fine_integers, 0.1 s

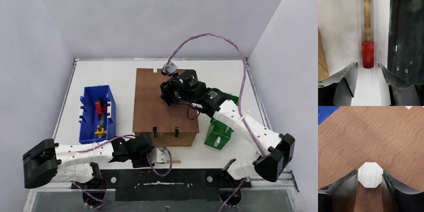R 302 -20 274, 61 61 -50, 70 -71 0, 32. L 84 77 32, 5 -48 -88, -100 1 -6, 34. Camera -162 15 944, 51 -1 -86, -1 -100 0
30176,-2042,27375,-22521,-9272,-12976,3193,8439,7702,3246,19372,-19953,5562,3424

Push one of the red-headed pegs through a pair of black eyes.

30490,-1910,26290,-22881,-9629,-12545,0,8535,6979,2771,19285,-19929,5731,3328
